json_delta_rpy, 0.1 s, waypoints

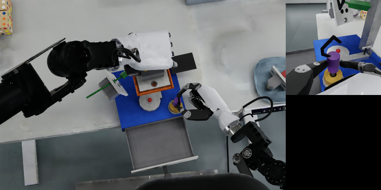R 394 -73 97, 10 96 -25, 99 -10 0, 19, tips -15 124 191, -16 171 200, -26 128 150, -48 134 144, -69 139 137. L 414 -1 303, -19 -5 -98, 19 -98 2, 51, tips 57 120 194, 59 192 202, 60 136 146, 80 139 136, 101 145 128. Camera 95 35 1181, 29 -1 -96, -5 -100 0

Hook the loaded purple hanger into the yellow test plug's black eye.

{"right": {"position": {"x": -0.9, "y": 0.2, "z": 0.3}, "rotation": {"roll": 0.1, "pitch": 0.0, "yaw": 0.4}, "grip": 0.02}, "left": {"position": {"x": -3.4, "y": 3.0, "z": -7.1}, "rotation": {"roll": 1.0, "pitch": 0.6, "yaw": -0.5}, "grip": 0.35, "thumb": {"thumb_x": 0.0, "thumb_y": -0.5, "thumb_z": 0.0}, "index": {"index_x": 0.0, "index_y": -0.3, "index_z": 0.0}}}
